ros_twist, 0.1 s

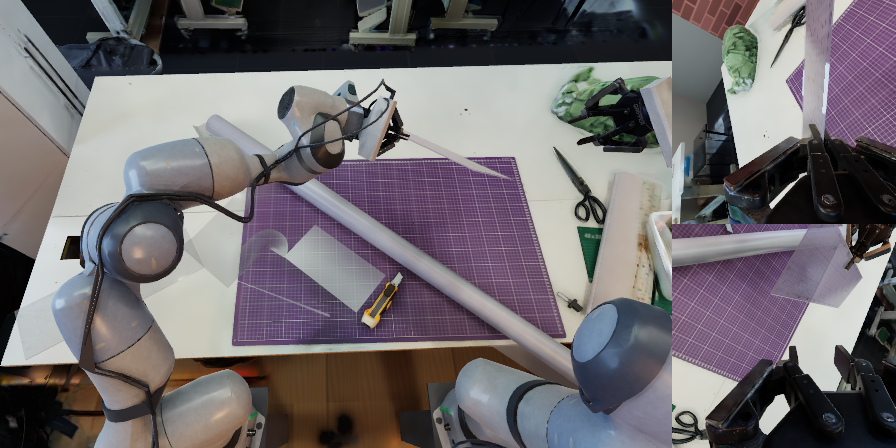R 499 -465 467, 32 47 -82, 70 46 54, 43. L 638 -158 292, 20 -80 -56, -63 33 -70, 4. Camera 8 32 1056, 45 -1 -89, -3 -100 0

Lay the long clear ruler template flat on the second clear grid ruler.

right_twist: {linear: {x: -0.022, y: -0.029, z: -0.032}, angular: {x: -0.36, y: -0.04, z: 0.46}}
right_gripper: {position: 0.039}
left_twist: {linear: {x: -0.037, y: 0.163, z: 0.002}, angular: {x: 0.43, y: -0.15, z: -0.31}}
left_gripper: {position: 0.000}
